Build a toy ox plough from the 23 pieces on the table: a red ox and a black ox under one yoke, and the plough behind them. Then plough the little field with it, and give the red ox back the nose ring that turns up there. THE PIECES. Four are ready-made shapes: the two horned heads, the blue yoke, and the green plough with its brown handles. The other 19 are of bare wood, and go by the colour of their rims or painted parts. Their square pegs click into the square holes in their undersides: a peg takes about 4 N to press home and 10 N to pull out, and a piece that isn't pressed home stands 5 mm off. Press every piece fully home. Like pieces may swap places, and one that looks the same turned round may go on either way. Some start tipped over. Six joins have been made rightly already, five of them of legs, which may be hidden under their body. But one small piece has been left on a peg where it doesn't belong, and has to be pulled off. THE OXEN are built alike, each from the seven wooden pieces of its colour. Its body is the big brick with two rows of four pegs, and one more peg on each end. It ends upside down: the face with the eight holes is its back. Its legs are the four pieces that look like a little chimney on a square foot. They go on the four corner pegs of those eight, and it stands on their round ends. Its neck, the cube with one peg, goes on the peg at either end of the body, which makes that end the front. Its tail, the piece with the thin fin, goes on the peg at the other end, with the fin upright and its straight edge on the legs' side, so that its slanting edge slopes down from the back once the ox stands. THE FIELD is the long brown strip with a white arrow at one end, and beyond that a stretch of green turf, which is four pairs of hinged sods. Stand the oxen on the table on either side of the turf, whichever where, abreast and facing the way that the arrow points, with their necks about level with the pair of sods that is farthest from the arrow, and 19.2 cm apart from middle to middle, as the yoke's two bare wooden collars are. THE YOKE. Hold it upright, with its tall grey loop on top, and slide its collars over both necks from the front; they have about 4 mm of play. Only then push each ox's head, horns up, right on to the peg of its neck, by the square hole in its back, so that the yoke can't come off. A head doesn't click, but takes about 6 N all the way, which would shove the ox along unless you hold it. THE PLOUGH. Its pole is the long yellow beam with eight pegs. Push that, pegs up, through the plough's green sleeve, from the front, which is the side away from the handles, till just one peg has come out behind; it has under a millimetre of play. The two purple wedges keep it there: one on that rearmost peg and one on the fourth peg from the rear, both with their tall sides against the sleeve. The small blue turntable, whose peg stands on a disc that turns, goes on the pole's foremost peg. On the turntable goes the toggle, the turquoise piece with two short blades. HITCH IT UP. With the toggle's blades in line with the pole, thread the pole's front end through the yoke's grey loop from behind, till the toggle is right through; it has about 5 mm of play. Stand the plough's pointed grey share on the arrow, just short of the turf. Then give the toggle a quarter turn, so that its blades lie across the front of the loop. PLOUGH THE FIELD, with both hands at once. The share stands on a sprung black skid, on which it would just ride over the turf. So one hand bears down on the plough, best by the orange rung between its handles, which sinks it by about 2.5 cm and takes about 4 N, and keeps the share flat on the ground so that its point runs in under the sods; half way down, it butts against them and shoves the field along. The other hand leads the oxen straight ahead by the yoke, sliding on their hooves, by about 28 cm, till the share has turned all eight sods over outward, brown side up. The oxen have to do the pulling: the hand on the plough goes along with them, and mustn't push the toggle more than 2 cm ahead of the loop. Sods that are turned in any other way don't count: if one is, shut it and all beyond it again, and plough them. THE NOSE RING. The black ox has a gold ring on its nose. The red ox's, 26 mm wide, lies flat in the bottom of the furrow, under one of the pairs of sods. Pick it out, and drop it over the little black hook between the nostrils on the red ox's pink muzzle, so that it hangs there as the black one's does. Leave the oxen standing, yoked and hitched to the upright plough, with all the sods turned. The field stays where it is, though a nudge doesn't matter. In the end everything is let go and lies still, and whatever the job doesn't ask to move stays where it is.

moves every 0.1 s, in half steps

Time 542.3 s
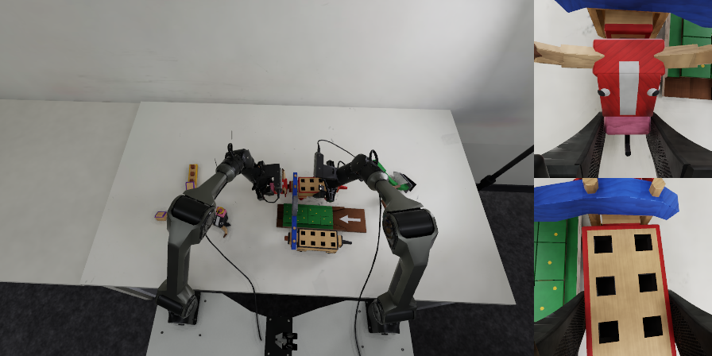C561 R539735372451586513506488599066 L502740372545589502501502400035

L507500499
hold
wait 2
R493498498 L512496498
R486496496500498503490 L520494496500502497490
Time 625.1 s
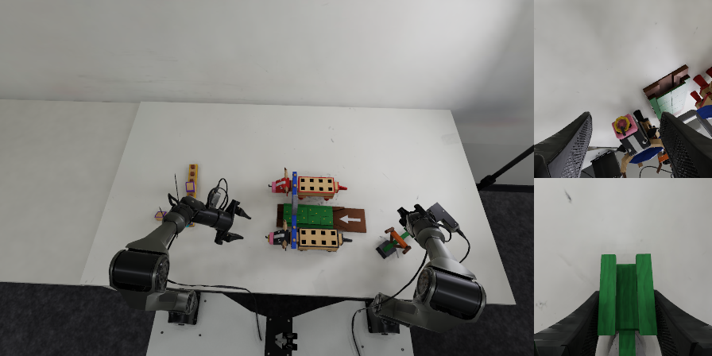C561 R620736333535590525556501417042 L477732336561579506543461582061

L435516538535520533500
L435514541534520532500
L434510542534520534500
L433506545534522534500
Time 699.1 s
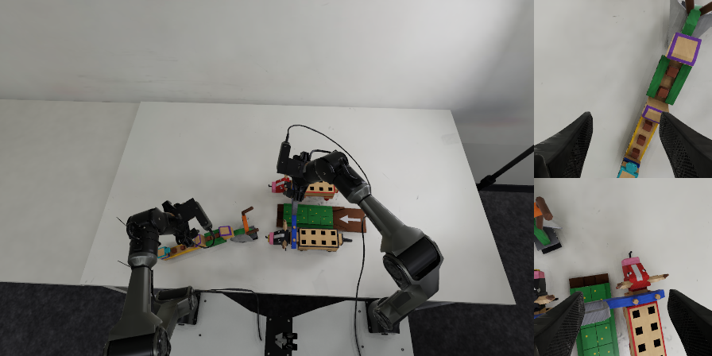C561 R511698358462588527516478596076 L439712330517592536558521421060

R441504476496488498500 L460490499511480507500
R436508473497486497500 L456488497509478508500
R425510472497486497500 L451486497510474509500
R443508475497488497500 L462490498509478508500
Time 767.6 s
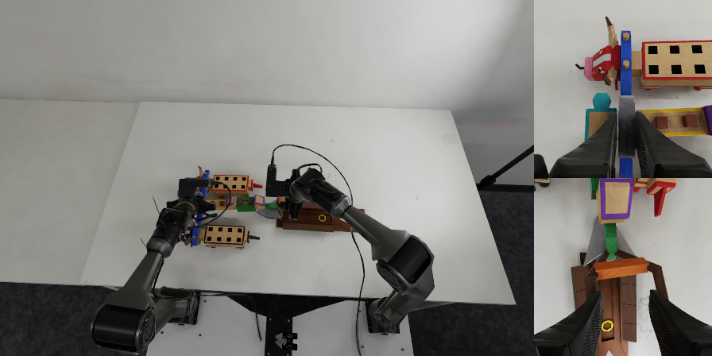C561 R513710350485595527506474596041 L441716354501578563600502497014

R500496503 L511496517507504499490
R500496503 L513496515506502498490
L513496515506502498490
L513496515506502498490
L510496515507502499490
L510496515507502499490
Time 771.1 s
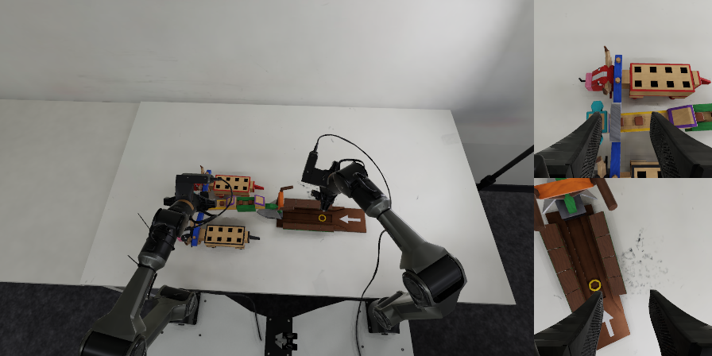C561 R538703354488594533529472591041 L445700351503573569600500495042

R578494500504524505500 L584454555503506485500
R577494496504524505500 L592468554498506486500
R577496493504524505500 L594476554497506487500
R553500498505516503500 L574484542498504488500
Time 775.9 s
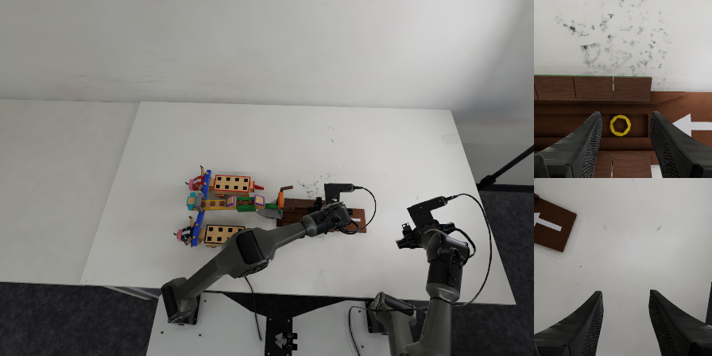C561 R604703321520586548590465525041 L548735353505589546600497495042

L516528484496504501500
L516528484496504501500
L516528484494504499500
L514528486493504501500
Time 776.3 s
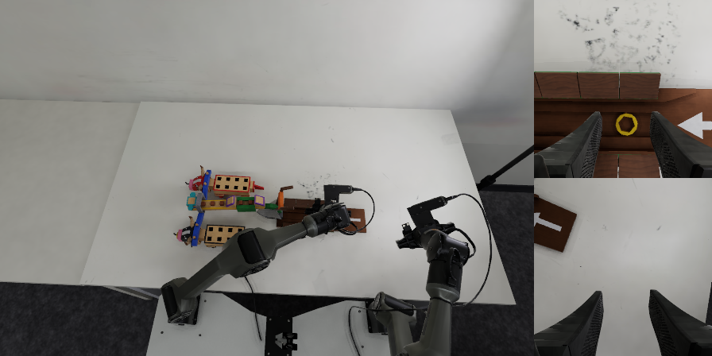C561 R604703321520586548590465525041 L547738352501589545600502495042

L518524485494504499500
L520520486495504497500
L521518488498504494500
L524516488498504494500
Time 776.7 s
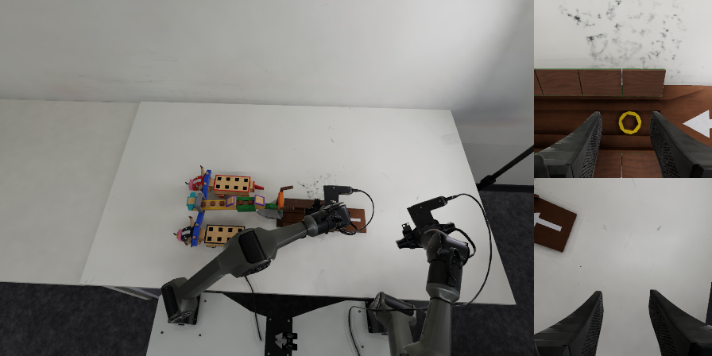C561 R604703321520586548590465525041 L546739352499590543600504494042

L524514488498504494500
L524514488499504493500
L525514487499504493500
L525514487499502493500
L525514487499504493500
L525514487499504493500
L527512488499504493500
L527512488499504493500
L525512487499504493500
L525512487499504493500
L528520487498504491500
L531526484498504488500
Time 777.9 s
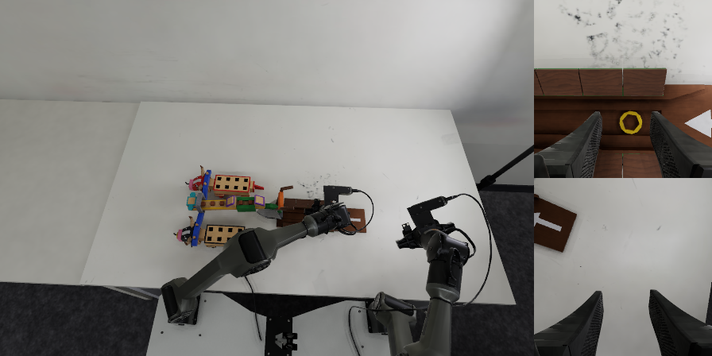C561 R604703321520586548590465525042 L546739352499590543600504494042

L533530483497504487500
L533526483497502487500
L531524484497502487500
L531526484498502488500
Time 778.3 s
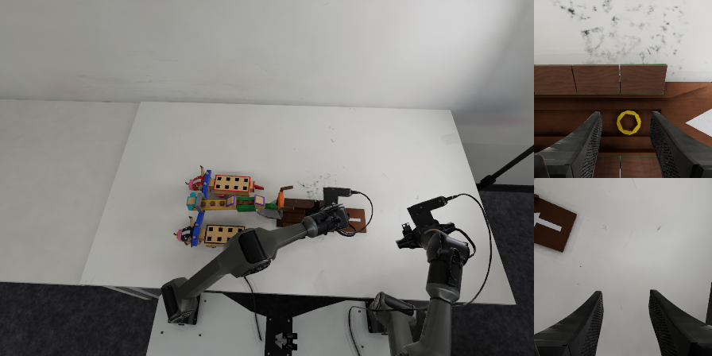C561 R604703321520586548590465525042 L546742351500591542600503494042

L530528486498502488500
L530524486498502488500
L530520486500502490500
L528516487500502490500
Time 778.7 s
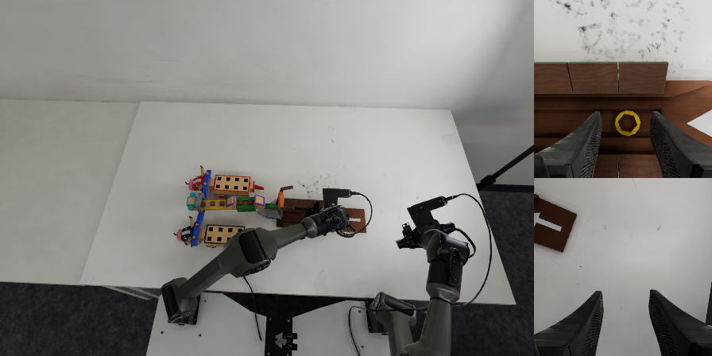C561 R604703321520586548590465525042 L546743351501591542600501494042

L528516487500502490500
L528516487498502491500
L528514487498502491500
L528514487499502493500
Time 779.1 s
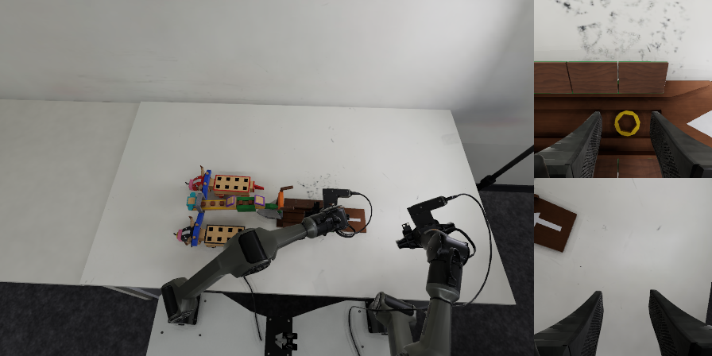C561 R604703321520586548590465525042 L547743351501591542600501494042

L528514487499502493500
L525514487498502491500
L525514487498502491500
L525514487499502493500
L524514485499502493500
L524514485499502493500
L524514485499502493500
L524514485499502493500
L524514488499502493500
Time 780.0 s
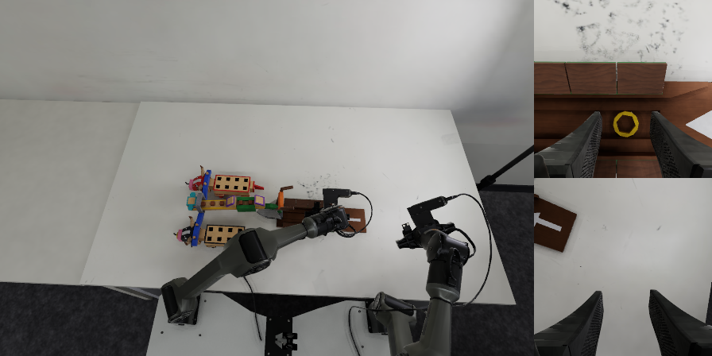C561 R604703321520586548590465525042 L547744351502591542600501494042

L524514488499502493500
L521512491499502493500
L519512489499502493500
L519512489499502493500
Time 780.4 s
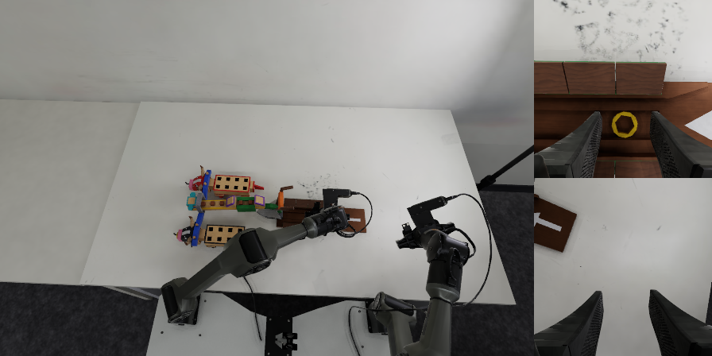C561 R604703321520586548590465525042 L547744351502591542600500495042

L518510490498502494500
L521508491499504493500
L521508491501504494500
L521508491499504496500
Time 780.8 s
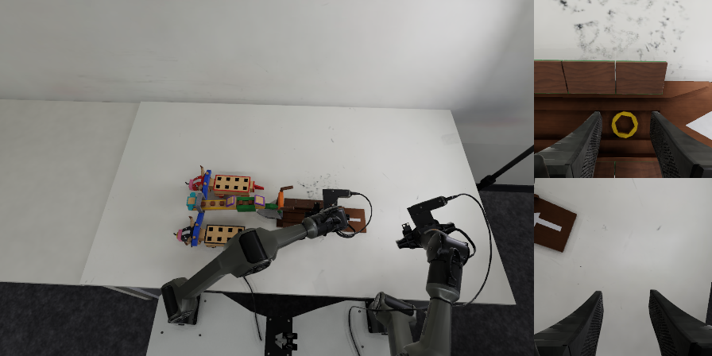C561 R604703321520586548590465525042 L547744351502591542600500495042

L518506490499502496500
L518506490499502496500
L518508490499502496500
L518508490499504496500
L518508490499504496500
L518508490499502496500
L517508489
L517512489
L515518487
L515522487
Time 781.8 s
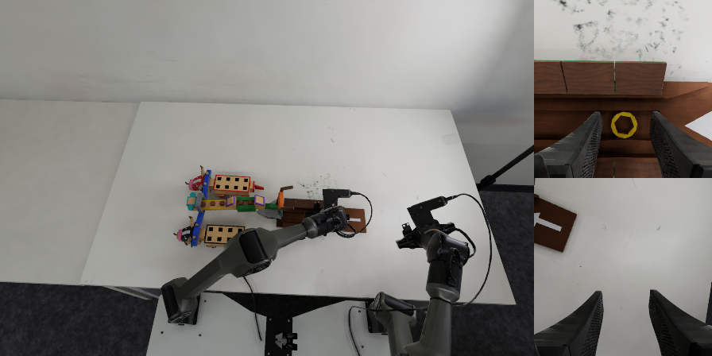C561 R604703321520586548590465525042 L547745351502591542600500495042

L515526487
L517524489
L518526490
L518522490
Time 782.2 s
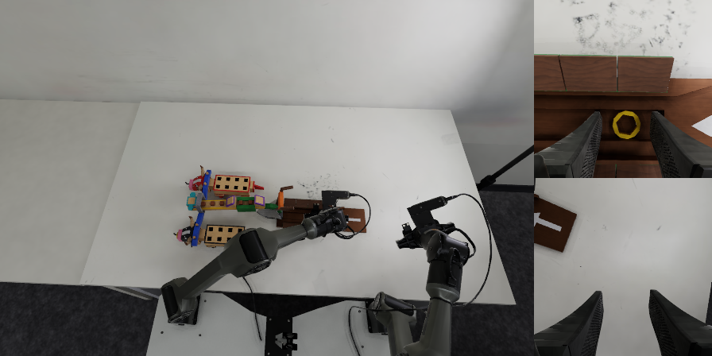C561 R604703321520586548590465525042 L547747351502591542600500495042

L519516492
L519512492
L519512492
L519510492
L519510492
L519510492
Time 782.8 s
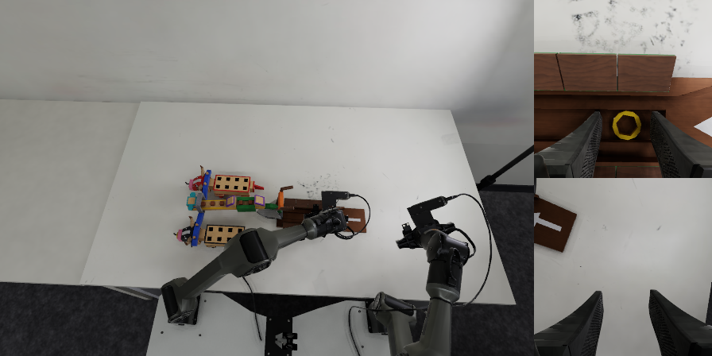C561 R604703321520586548590465525042 L547748350502591542600500495042

L519510492
L516508492
L512504493
L508504494
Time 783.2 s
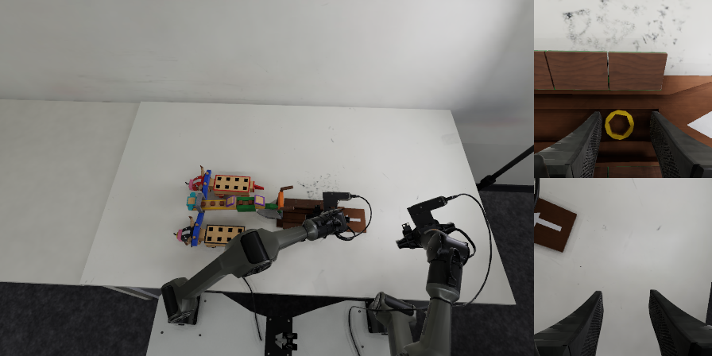C561 R604703321520586548590465525042 L548748350504591542600498494043

L505506496
L505506496
L505506496
L505504496
L505506496
L505506496
L505506496
L505504496
L505506496
L505506496
L502506499
L497506503
L494508502
L491508505
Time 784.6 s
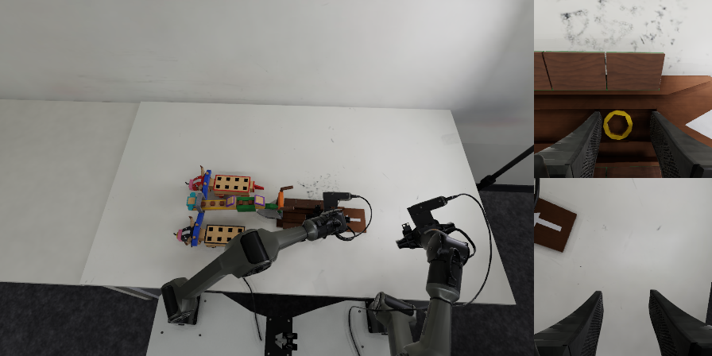C561 R604703321520586548590465525042 L549748350505590542600497494043

L491508505
L493508504
L493508501
L493508501
L493508501
L493508501
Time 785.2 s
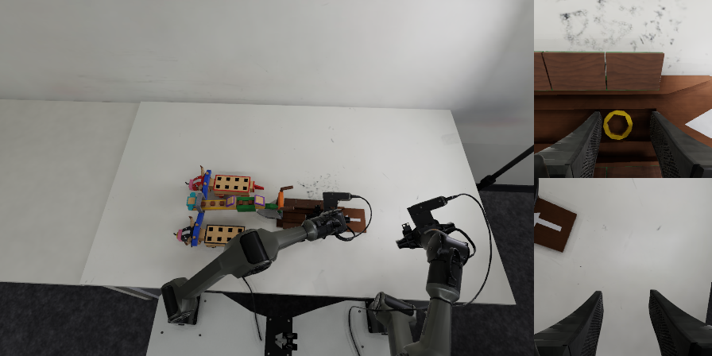C561 R604703321520586548590465525042 L549748350506590543600497493043

L493508501
L494508499
L494508499
L494508499
L494508499
L496506501
L494508499
L494508499498500504495
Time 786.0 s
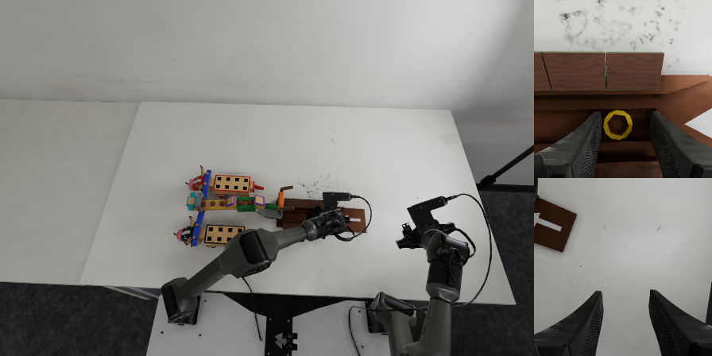C561 R604703321520586548590465525042 L549748350506590543600497493042

L496508501498500504495
L494506499498500501494
L496506501498500501494
L497508500498500501494
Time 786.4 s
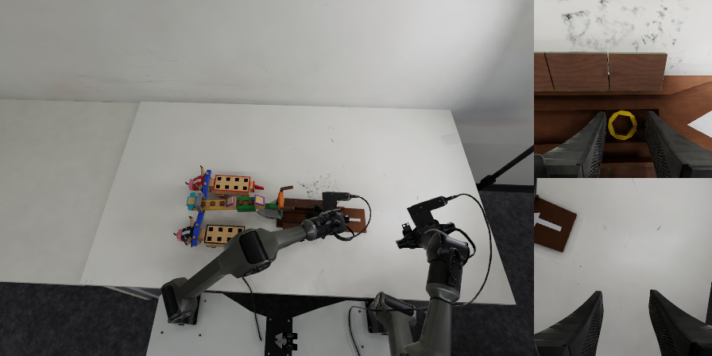C561 R604703321520586548590465525042 L548748350505590543600497493033

L497506500498500501494
L499506498498500501494
L499506498498500501494
L499506498498500501494
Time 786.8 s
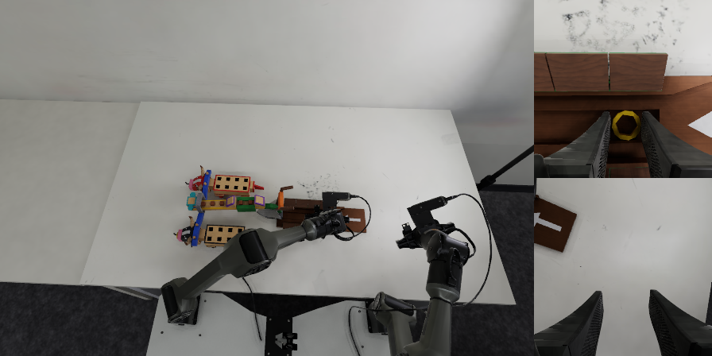C561 R604703321520586548590465525042 L548748350505590543600497493026

L499506498498500501494
L499506498498500501495
L499506498498500501495
L499506498498500501507
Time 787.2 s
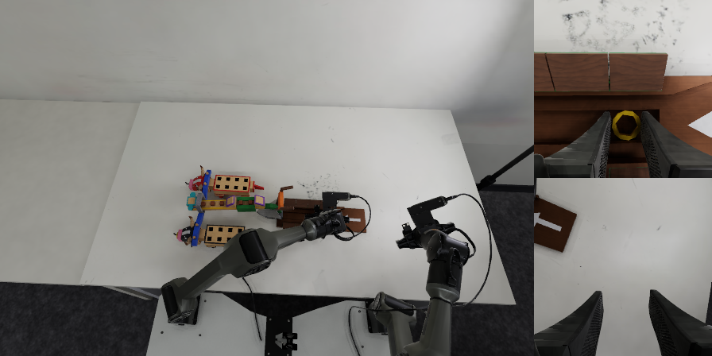C561 R604703321520586548590465525042 L548748350505590543600497493025

L499506498
L499504498
L500504500
L500504500
L498504501
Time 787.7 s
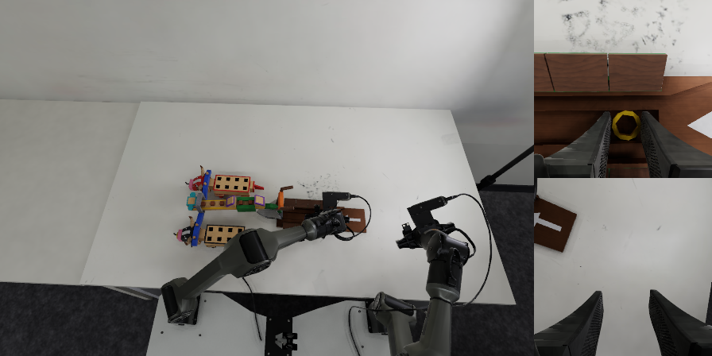C561 R604703321520586548590465525042 L548748350505590543600497493025

L497504500
L497504500
L497504500
L497504500
L497504500
L497504500
hold
L498470501
L498438501502500499500
L499398506505498491500
L503362513509496480500
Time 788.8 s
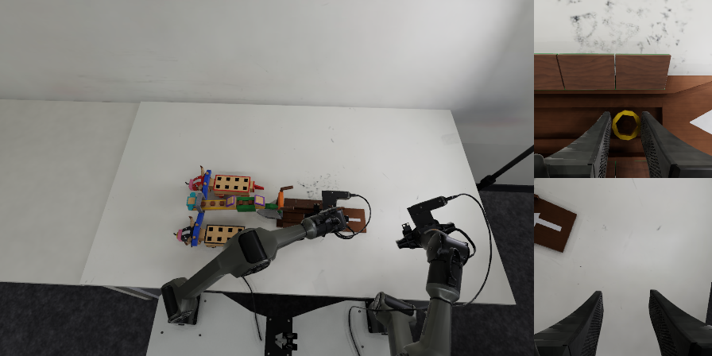C561 R604703321520586548590465525042 L547744350504591541600498494025

L498336525513492471500
L488330539512490467500
L461348556509482470500
L437368565505476475500
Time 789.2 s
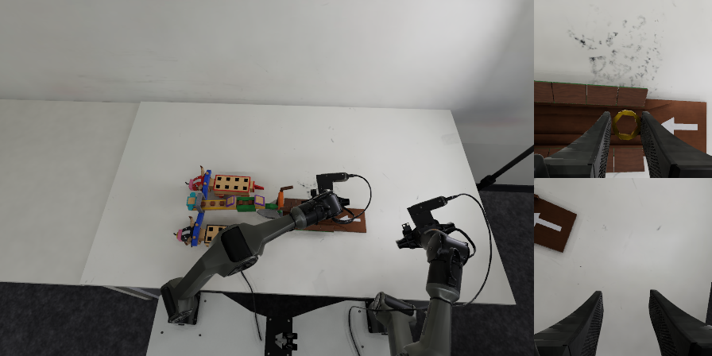C561 R604703321520586548590465525042 L544723357513588545599484501025

L426400564502474480500
L425424557500476484500
L427440550498476486500
L453450531501484489500
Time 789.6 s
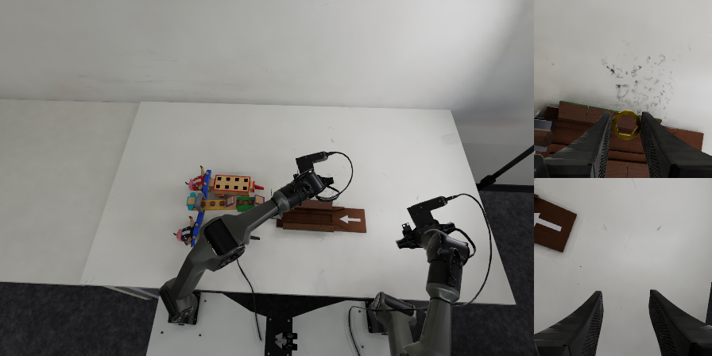C561 R604703321520586548590465525042 L531716367512589545597479516025

L452452530501484489500
L443452534501482489500
L434452539500478487500
L449454532501482489500
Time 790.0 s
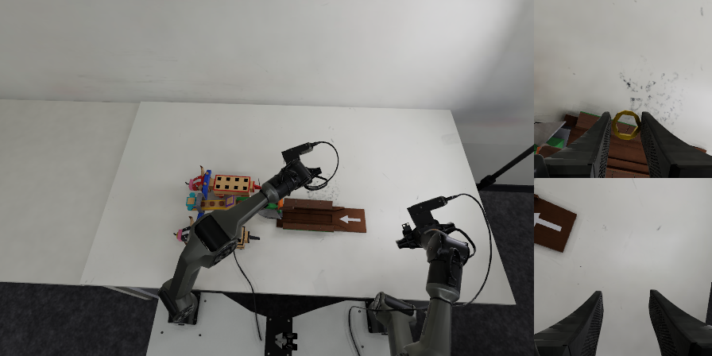C561 R604703321520586548590465525042 L522714372510590543594477525025

L445454530501482489500
L436456530501480489500
L426456533500476487500
L446458526502482490500
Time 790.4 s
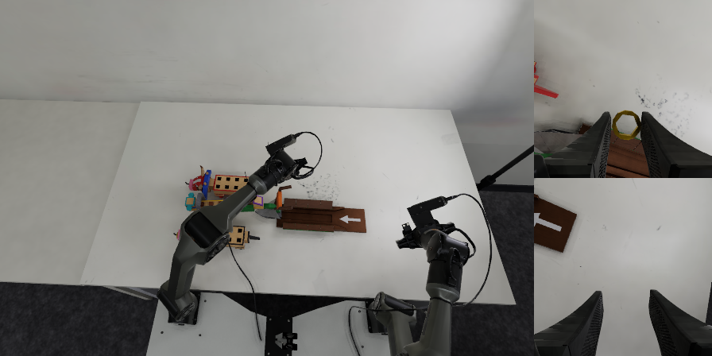C561 R604703321520586548590465525042 L511713378508591541590475537025

L444458526504480489500
L435458525501478489500
L425458526500476487500
L445458522504482489500
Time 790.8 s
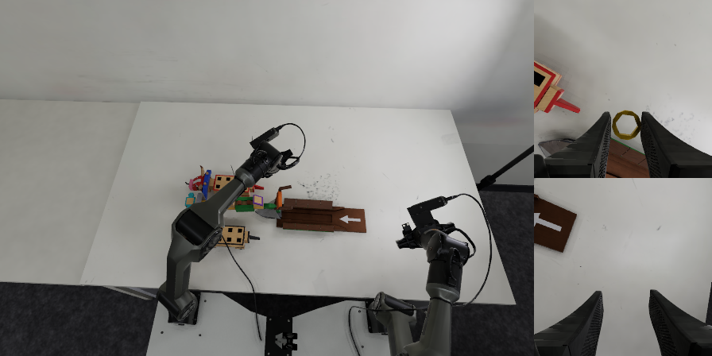C561 R604703321520586548590465525042 L500712382506592539584474548025

L442458517504480489500
L435460515503478487500
L426458517503476487500
L444458518504480489500
